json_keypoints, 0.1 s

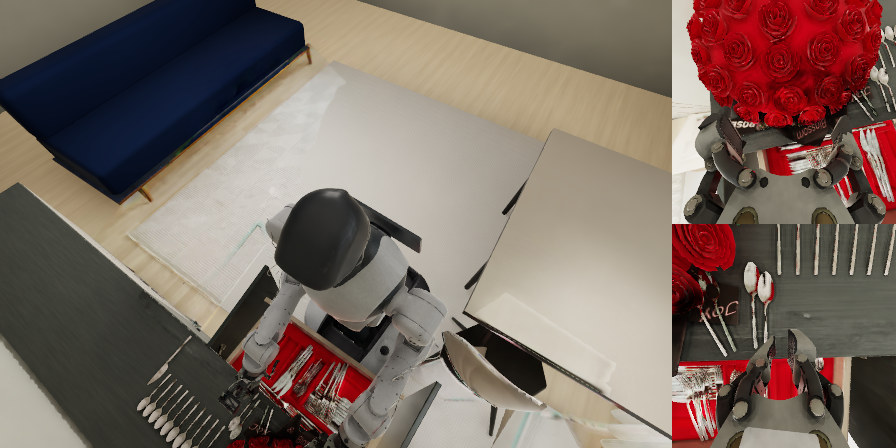R 469 -91 140, 61 3 -80, 6 -100 0, 16. L 459 247 238, 81 -12 -57, -15 -99 -2, 121. Camera 332 214 1398, -41 -33 -85, -62 79 0
{"right": {"points": [396.5, -94.2, 235.3, 468.1, -72.8, 139.8, 470.1, -108.2, 140.0]}, "left": {"points": [361.7, 260.5, 306.3, 448.5, 177.1, 236.7, 470.1, 316.0, 239.2]}}

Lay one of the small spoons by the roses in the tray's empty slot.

{"right": {"points": [399.7, -83.0, 233.0, 469.6, -61.5, 136.3, 471.7, -96.4, 136.3]}}
